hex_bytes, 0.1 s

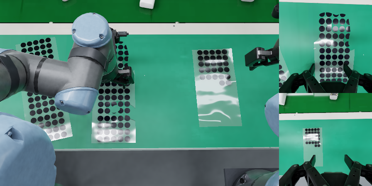R 330 712 326, -1 99 14, 100 1 1, 87. L -75 856 327, 4 100 0, 100 -4 2, 88. Camera 860, 2 94 34, 100 -2 0

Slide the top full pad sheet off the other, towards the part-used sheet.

8008047FF8008008000187FF832801800800800000
